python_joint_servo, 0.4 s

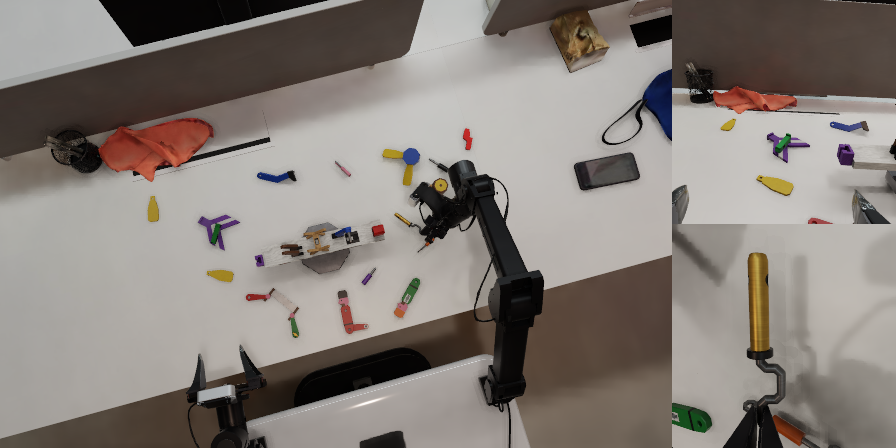R joints -4 130 107 -75 -31 -39, 409 -239 48, -13 52 -85, 50 -70 -51, 4. L joints -2 2 1 1 0 -3, 247 292 174, 100 -5 -2, -4 -100 5, 88. Camera 277 27 1353, 16 -4 -99, -26 -97 0
right.servo_j([-0.072, 2.276, 1.869, -1.315, -0.543, -0.674])
right.gripper.move(0.004)
left.servo_j([-0.043, 0.031, 0.024, 0.018, 0.004, -0.044])
left.gripper.move(0.088)

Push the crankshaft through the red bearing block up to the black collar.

right.servo_j([-0.072, 2.271, 1.875, -1.320, -0.544, -0.684])
right.gripper.move(0.000)
